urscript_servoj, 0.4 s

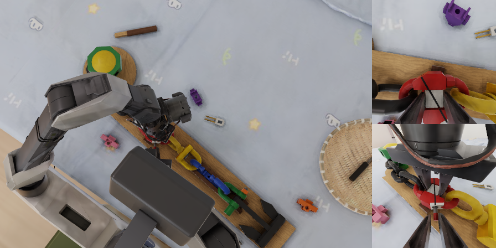R joints 72 134 -67 -27 -41 17, 225 114 51, 58 36 -73, 52 -85 0, 14. L joints -36 113 -67 27 11 -40, 278 146 48, 0 0 -100, 9 -100 0, 27. Camera 167 -38 1190, 15 11 -98, 58 -82 0
servoj([1.2480, 2.3369, -1.1709, -0.4641, -0.7101, 0.2897]) # right
rq_move(218) # right
servoj([-0.6254, 1.9772, -1.1619, 0.4731, 0.1898, -0.6926]) # left
rq_move(183) # left

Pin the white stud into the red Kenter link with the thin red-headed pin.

servoj([1.2643, 2.3275, -1.1147, -0.5043, -0.7303, 0.3047]) # right
rq_move(219) # right
servoj([-0.6310, 1.9789, -1.1624, 0.4776, 0.1899, -0.6954]) # left
rq_move(255) # left
